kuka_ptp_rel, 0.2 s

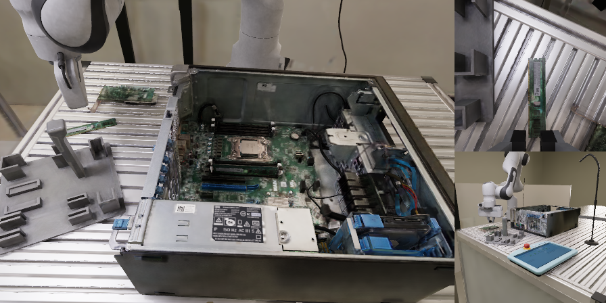R joints 14 28 -46 -136 42 149 23, 393 -291 98, -1 1 -100, -69 -72 0, 11. Camera 750 189 478, -65 -22 -73, -38 93 5

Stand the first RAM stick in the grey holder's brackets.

PTP_REL {A1 -2.06, A2 1.83, A3 2.24, A4 1.02, A5 2.18, A6 0.74, A7 -1.70}
GRIP(12.6)
